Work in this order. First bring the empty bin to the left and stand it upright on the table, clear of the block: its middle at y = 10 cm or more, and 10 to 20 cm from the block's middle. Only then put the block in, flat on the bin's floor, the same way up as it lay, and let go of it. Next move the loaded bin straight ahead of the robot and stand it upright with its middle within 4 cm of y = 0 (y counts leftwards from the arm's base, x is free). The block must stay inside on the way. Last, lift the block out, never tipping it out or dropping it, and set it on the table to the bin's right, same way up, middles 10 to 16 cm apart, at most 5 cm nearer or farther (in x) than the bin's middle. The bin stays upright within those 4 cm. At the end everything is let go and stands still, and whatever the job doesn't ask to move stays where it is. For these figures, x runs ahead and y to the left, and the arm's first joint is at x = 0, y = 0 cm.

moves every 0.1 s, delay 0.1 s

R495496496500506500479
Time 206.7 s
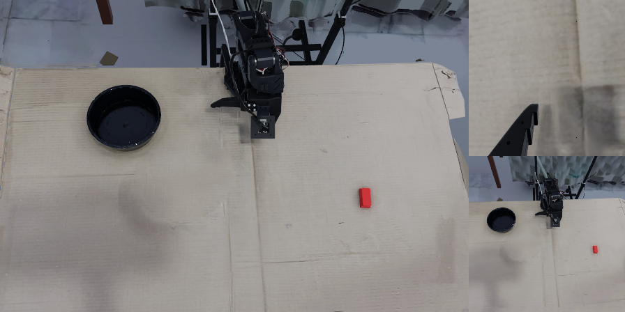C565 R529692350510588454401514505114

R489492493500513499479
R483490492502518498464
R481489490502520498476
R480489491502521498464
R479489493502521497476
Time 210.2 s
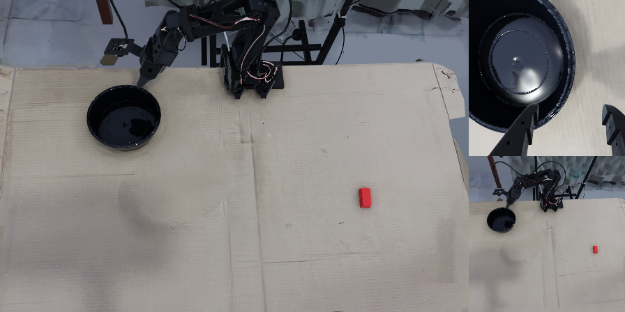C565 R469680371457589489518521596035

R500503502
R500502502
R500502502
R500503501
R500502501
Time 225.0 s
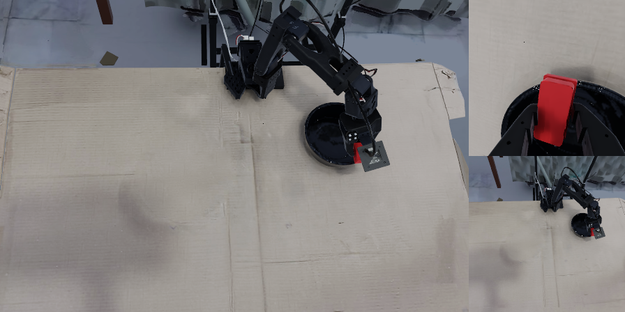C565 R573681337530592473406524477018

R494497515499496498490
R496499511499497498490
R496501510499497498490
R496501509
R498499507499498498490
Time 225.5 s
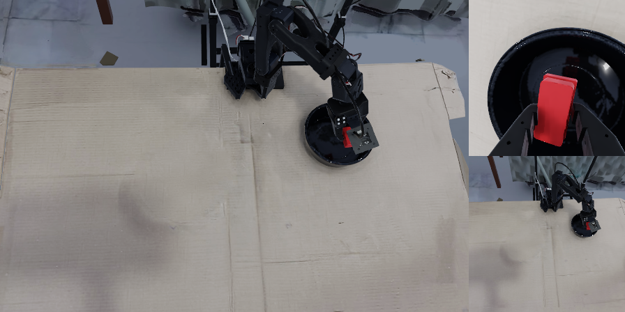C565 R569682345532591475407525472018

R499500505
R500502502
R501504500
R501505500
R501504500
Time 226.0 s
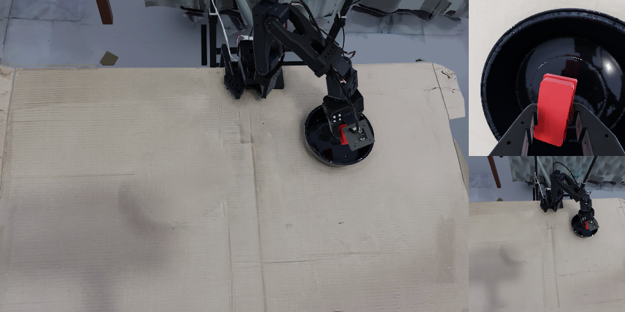C565 R569684347534591475408526470018

hold
hold
hold
hold
R499508504500497500490
R497515508500496501490
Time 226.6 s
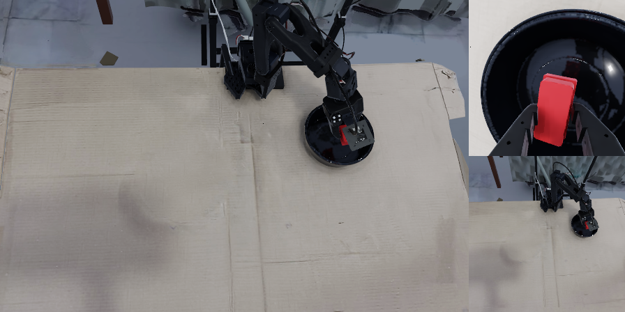C565 R569685347535590474409527469018

R497514508500497501490
R499511504
R499510502
R499510502500499501490
R499509501
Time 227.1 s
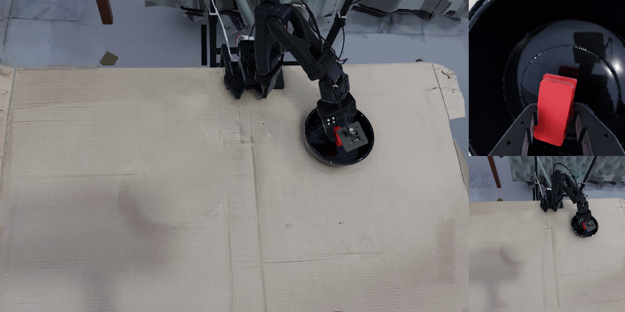C565 R568691349536590475410527466018

R499508501
R500505501
R500505501
R500506500
R499506500
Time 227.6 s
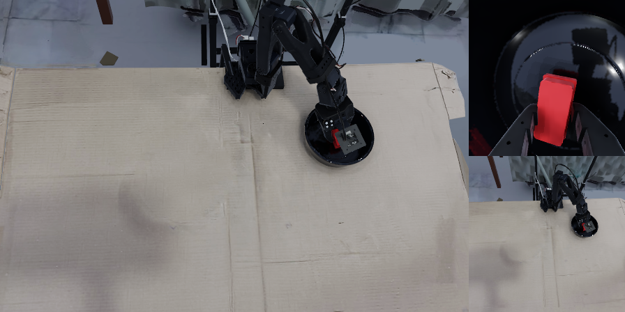C565 R568694349536590475410526466018

R499503500500500501514
R499501500500500501509
R500500500500499500506
hold
hold
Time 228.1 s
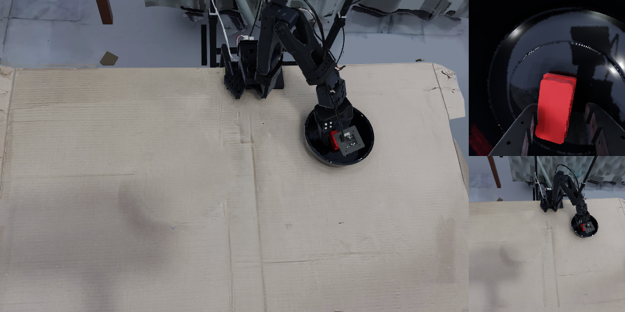C565 R568695349535590475410526466026

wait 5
R504497501500499500508
R507494502500498500508
R506485501500498500506
R504476500
R503469499498500497500
R501468498498500497500
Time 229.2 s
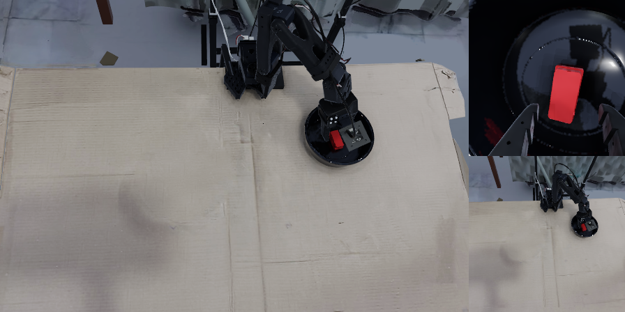C565 R569690351533592478410524464034

R491475497497500498500
R482481495496501499500
R476489493496503500500
R476494493497505500500
R481497495498504500500
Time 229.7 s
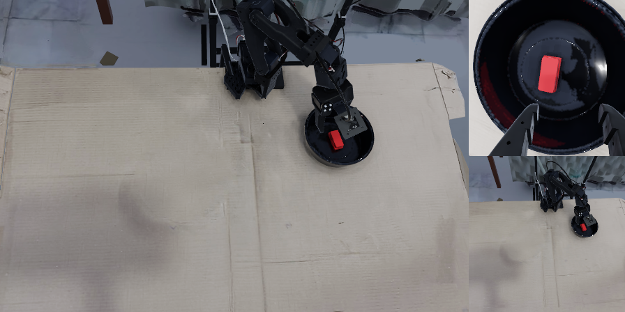C565 R562681350533590473410523464034

R486499496498504499500
R487501497499504500500
R488501496499504500500
R490500496499504500500
R492500497499503500500
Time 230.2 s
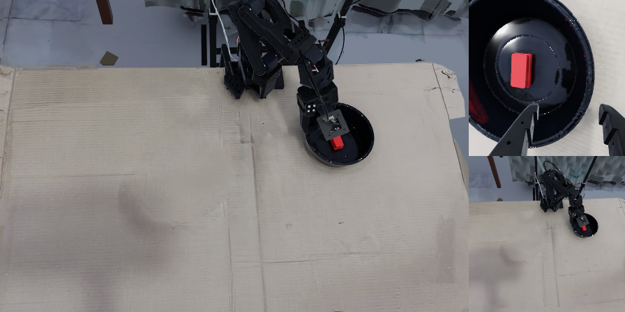C565 R556681348531590470407521468034

R495502498
R498505499
R499506499
R499503498
R499501498
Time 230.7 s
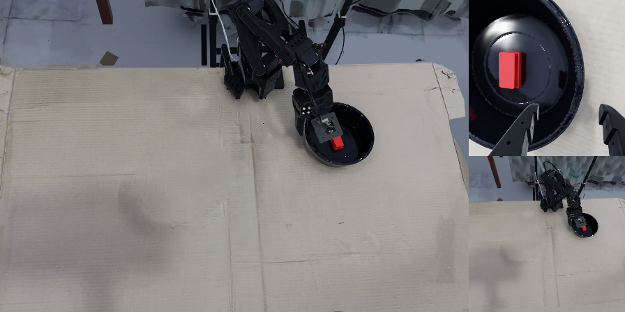C565 R554684348530591470407520470034

R499499498
hold
hold
hold
hold
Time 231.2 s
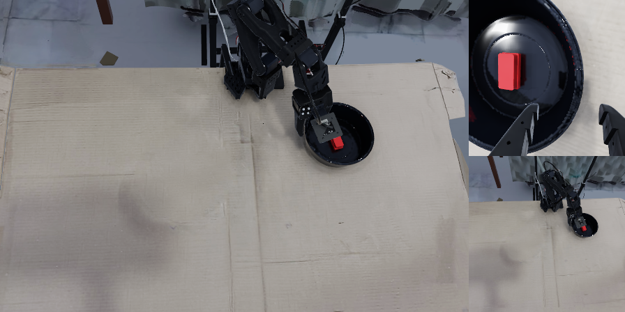C565 R554684348530590469407520470034

hold
hold
R496507496500504499500
R492514491499508499500
R493519493500506500500
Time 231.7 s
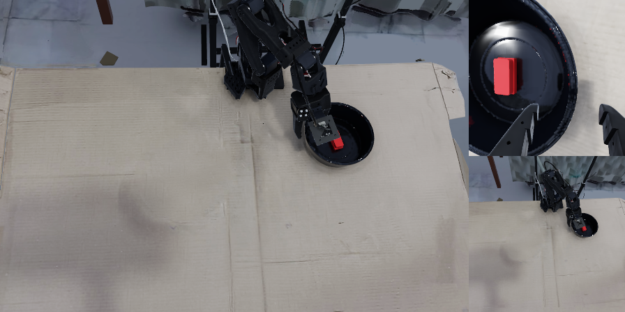C565 R553685346530589467406522474034

R496523497501503501500
R498520500
R498515502
R499508501501500501466
R499503501501500501466
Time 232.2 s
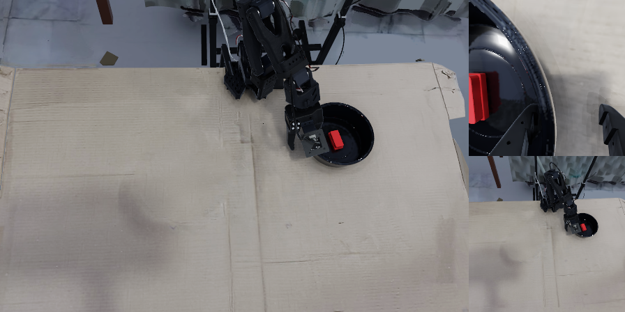C565 R551694345528589465405522478028

R500501500500500500479
hold
hold
hold
R499490500
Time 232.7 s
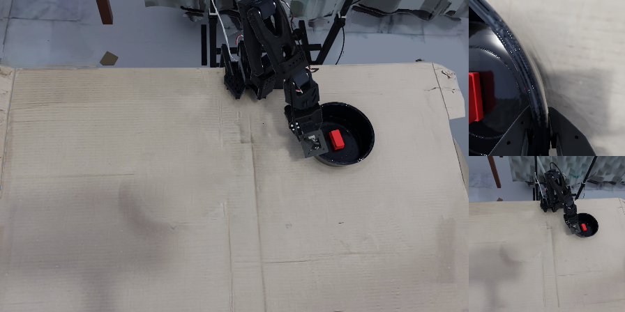C565 R551694345528590466405521478003

R499481500
R495473496499505499498
R490468492498509498498
R494480493497506498498
R500492496497502498498
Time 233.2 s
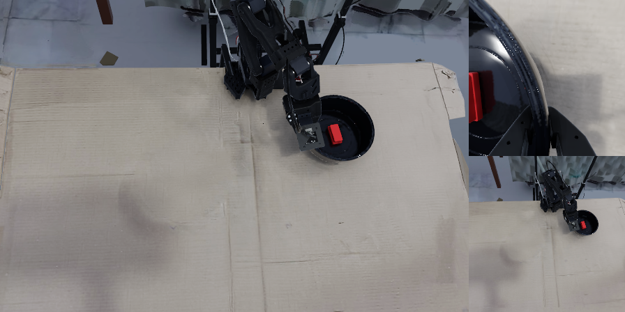C565 R548685345524591466403520485003

R501497499
R501497499
R501497499
R501497499
R501498499
hold
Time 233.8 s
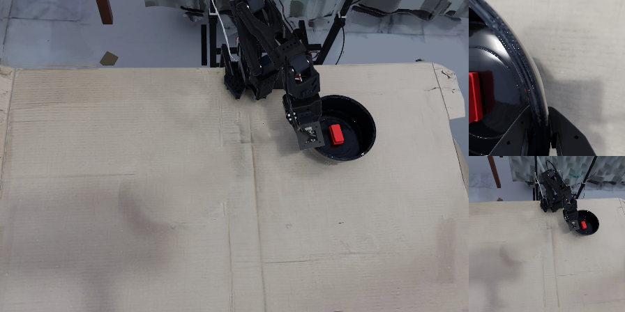C565 R548684344525590465403521485003

hold
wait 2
R492500493500506500498
R484501487500512500498
R478502484500516500498
R475503483501518500498
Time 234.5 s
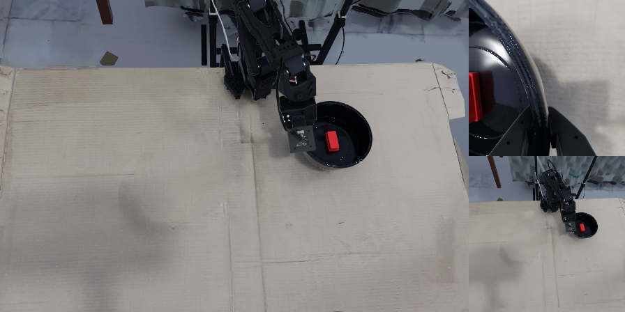C565 R543684341521590461402521497003

R473502484500519500498
R472503486501518500498
R470503489501518500498
R469503491501519500498
R468502496500519500498
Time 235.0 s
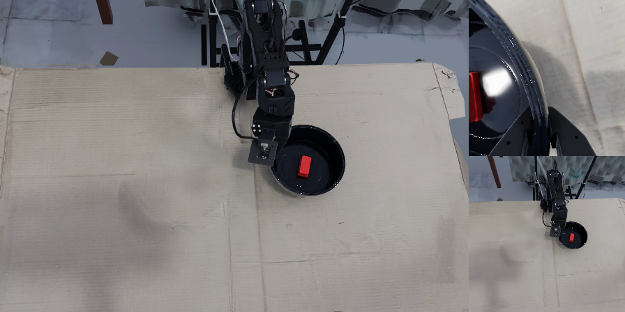C565 R529685334506590457407521530003

R468502499500518500498
R481502500501510500498
R485507502501509500498
R483510503501510500498
R483510504501510500498
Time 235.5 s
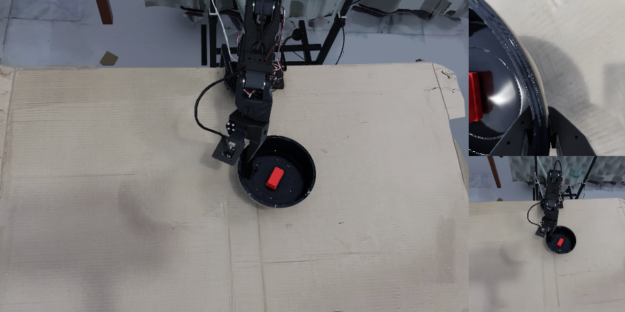C565 R516685333496589455417522552003

R490512504502506500498
R496514502
R498514502
R498511502502501500498
R499510503
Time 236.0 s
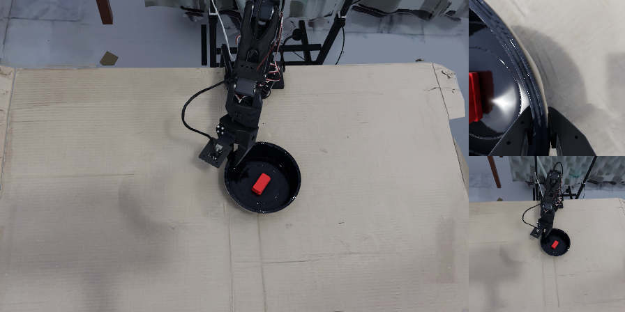C565 R512690333492589456421522558003

R500511503
R500511503
R500510503
R500507503502500499524
R501504502501500500524
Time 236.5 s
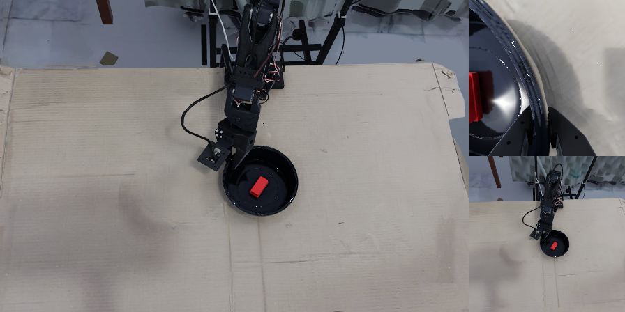C565 R512693333491589456422522558005

R500503502501500500518
R500503503502500500505
R501503503
R501503503
R501503503
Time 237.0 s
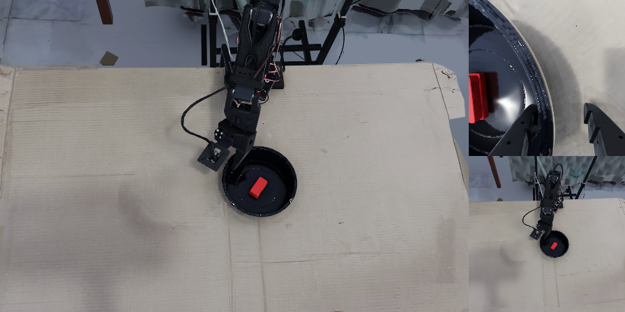C565 R512693333491589455422522558025

R500502502
hold
hold
hold
R504497497500498500508
R507493494500495500508
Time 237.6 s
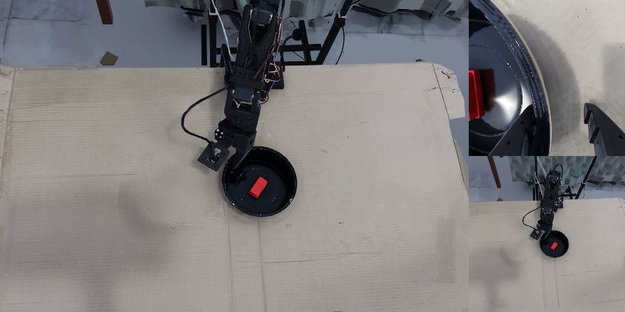C565 R512694334492590457422521559027

R506484495500496500505
R504475496
R506471492498498499500
R510472490501497498500
R517483487505497496500
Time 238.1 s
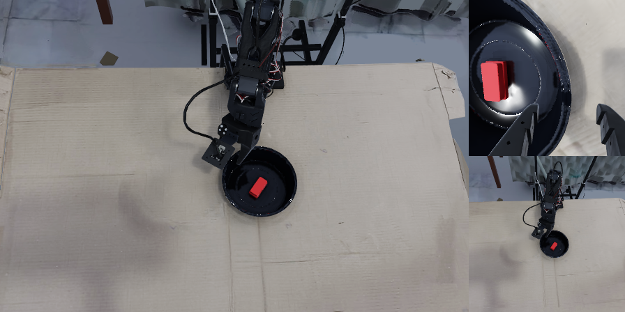C565 R514685333495592460420520556032

R521495487508497496500
R518502491509497497500
R514503493506497498500
R513503494503497499500
R512503494503497499500
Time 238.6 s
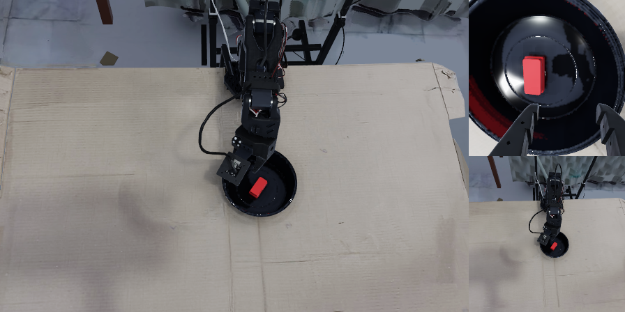C565 R521683327501595470419518556032

R509503495502498499500
R508502496502498500500
R506503498
R504505499
R502506499
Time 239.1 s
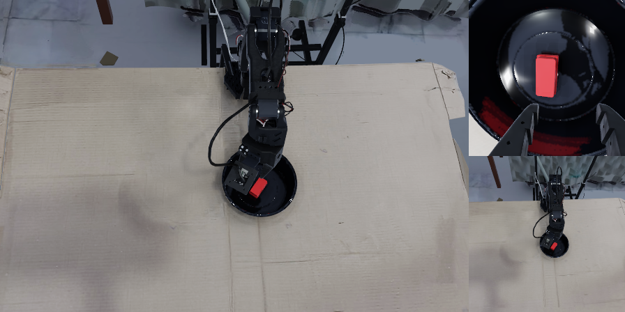C565 R524685326502597474418516554032

R502506500
R503502500
R503501500
R502500500
R502500500
R503500500
R503500500
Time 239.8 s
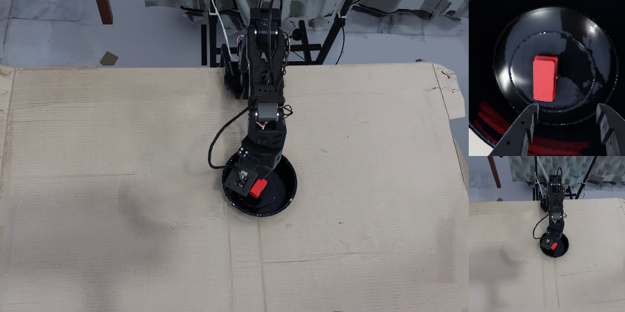C565 R524686326502597474418516554032

hold
hold
hold
R504505497500498500500
R508511493500497500500
R508516494500497500500
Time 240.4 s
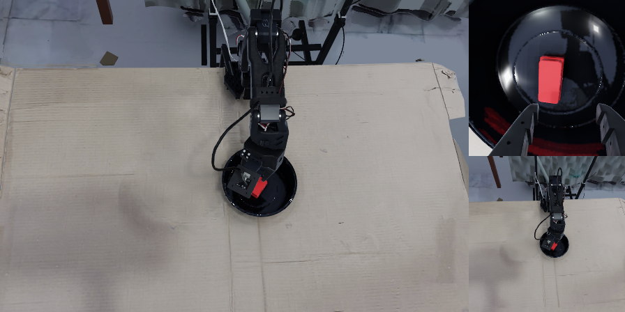C565 R526688325503597474417516553032

R505517495
R502515498
R501514501
R500508501501499500490
R500504501501499500490
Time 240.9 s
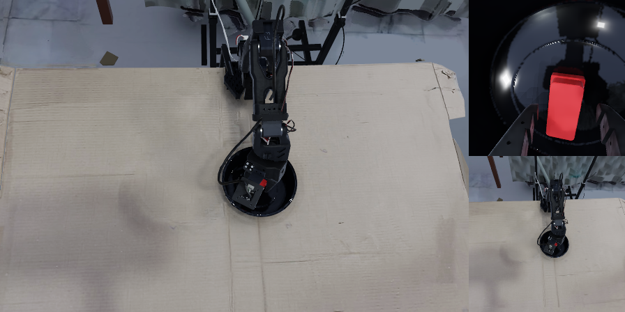C565 R528695323503596473416517551031

R500502500500500500471
R500501501501500500476
R500501501501499500483
R500501501501499500483
R500501501501500500483
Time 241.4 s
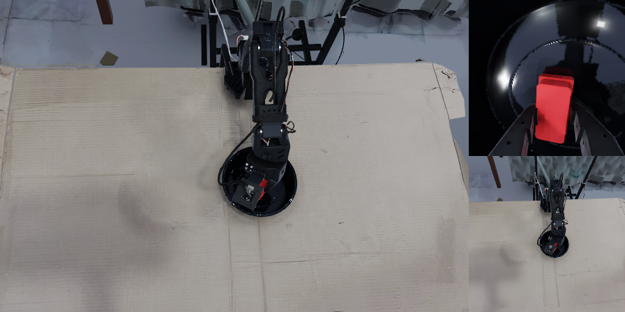C565 R528696323503596473415517551017

R500493500
R500486500
R498478499
R496471496497501500490
R492471495496504500490
R488473496497505500490
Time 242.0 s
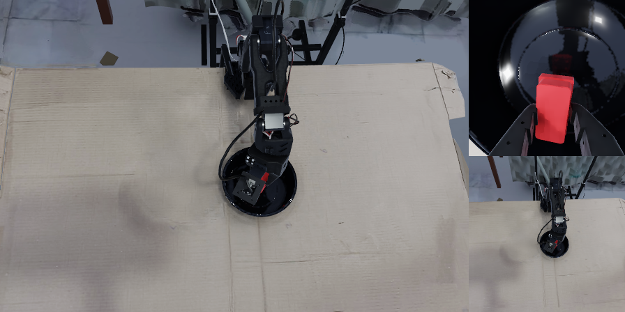C565 R527688324503597477416515551017

R490483497498504500490
R495493497497502500490
R497497498
R497497498
R497497499
R497497499
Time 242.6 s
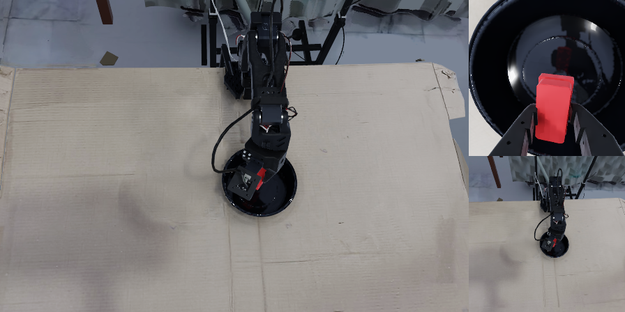C565 R525684323502597476417516554017

R498497499
hold
hold
hold
hold
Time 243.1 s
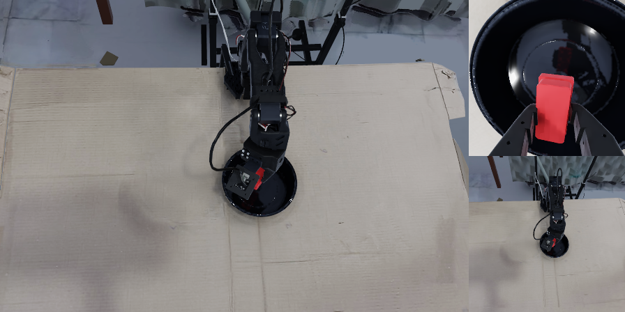C565 R525683323502597474418516555017

R490500500500505500490
R479500499500510500490
R471500500500513500490
R468500500500514500490
R466501500501515500490
R466502501501515500490
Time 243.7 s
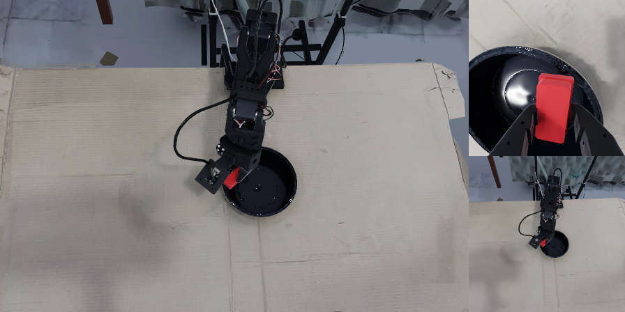C565 R512682323497596472430518569017

R468507501502514500490
R469510501502513499490
R482508501502507499490
R490513501501504500490
R491519500501503500490
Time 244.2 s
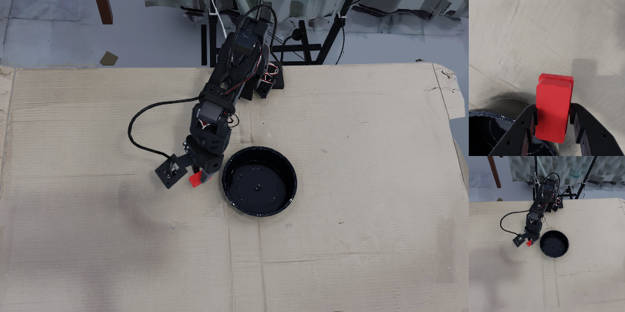C565 R498684323491596474446517582017

R491521502502504499490
R496514502502502499490
R499512502
R499513502502501499490
R499514503
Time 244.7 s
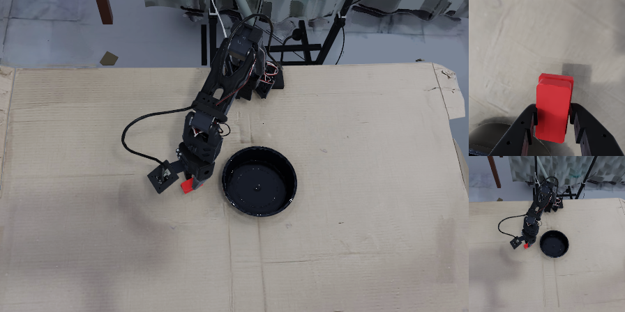C565 R495691323490596474449517584017

R500512502
R500511502
R501508502
R501508502
R501510502
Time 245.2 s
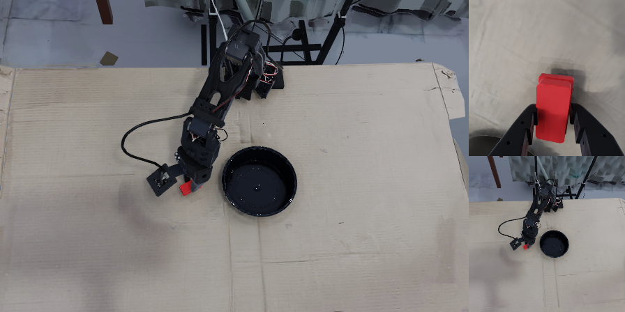C565 R494694323490596474449517584017

R501509502
R501506502501501499514
R501504502501501499510
R502504502501500499507
R501503502
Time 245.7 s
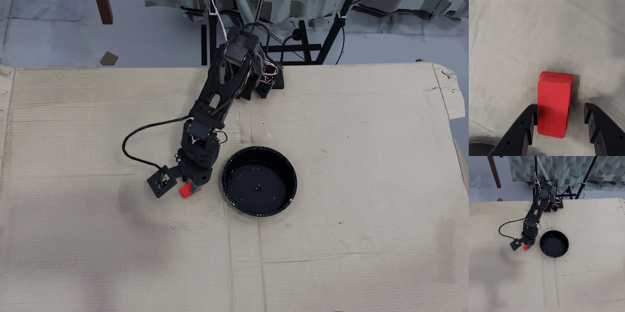C565 R494696323490596474449517584026

R501503502
R501502501
R501502501
hold
hold
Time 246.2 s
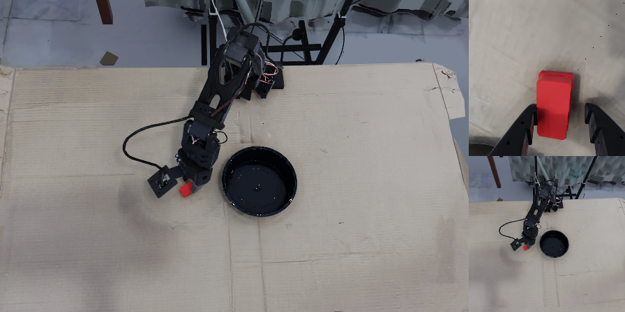C565 R494696323490596475449517585026

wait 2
R503497495500498500508
R507494491500496500508
R506483492500496500516
R506475495500497500513
R503469497498498501520
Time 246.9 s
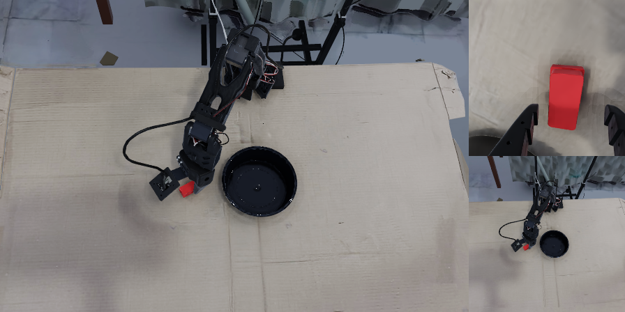C565 R496694322492597478448515584039

R504466499497498501514
R504469504498499501518
R505472507498499501512
R503482504498499501507
R502492499
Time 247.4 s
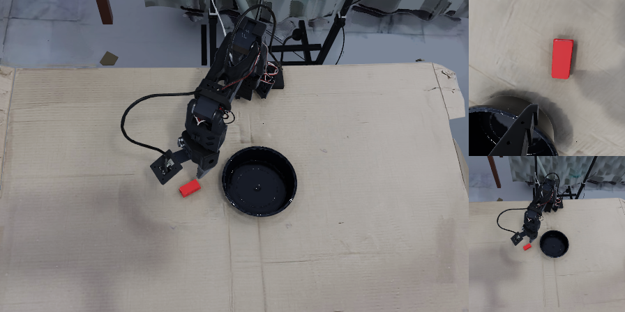C565 R497680325492597477447515583065

R501496498
R502496499
R502497499
R502497499
R501497499
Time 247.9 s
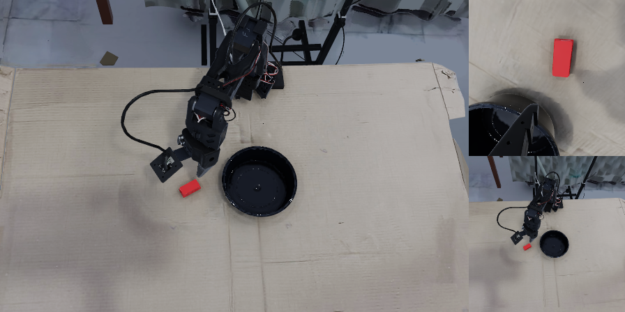C565 R497680325492597477447516583065

R501497499
hold
hold
hold
hold
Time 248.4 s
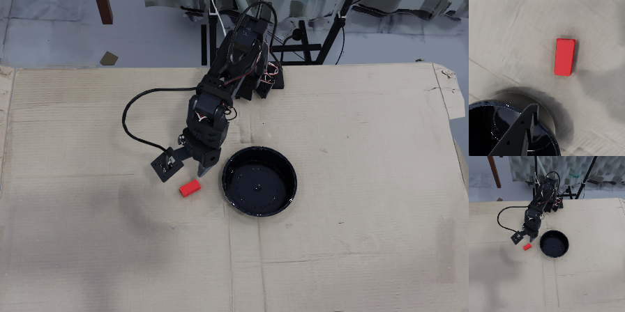C565 R497679325492597476446516583065

hold
hold
hold
hold
hold
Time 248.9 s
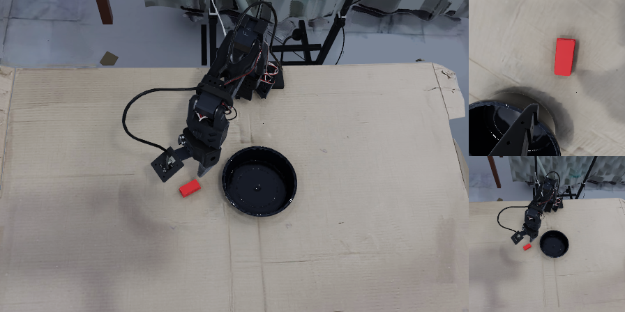C565 R497679325492597476446516583065

hold
hold
hold
hold
hold
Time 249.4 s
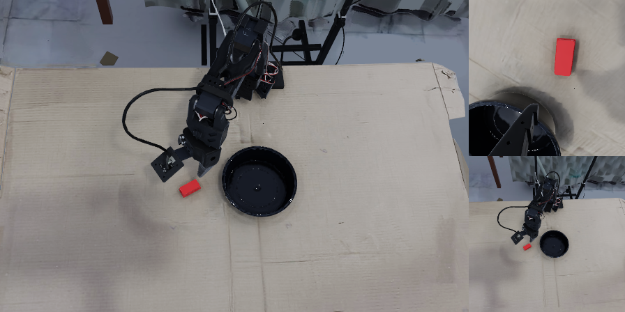C565 R497679325492597476446516583065

done
